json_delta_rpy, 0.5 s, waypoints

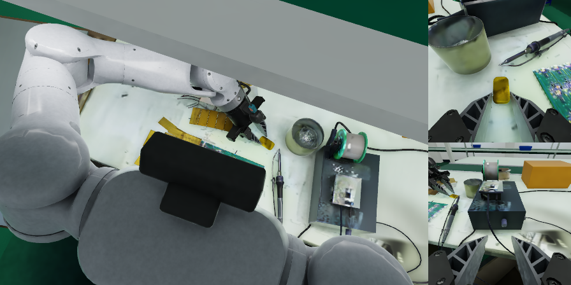R 40 -343 101, 86 11 -51, 13 -99 0, 33. L 292 -66 12, -19 -68 -71, -96 27 -1, 26. Camera 25 -25 834, 25 9 -96, 34 -94 0

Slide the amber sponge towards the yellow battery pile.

{"right": {"position": {"x": 0.1, "y": 0.1, "z": 0.1}, "grip": 0.42}, "left": {"position": {"x": 16.0, "y": 15.5, "z": 12.7}, "rotation": {"roll": -0.1, "pitch": 0.2, "yaw": 4.3}, "grip": 0.17}}
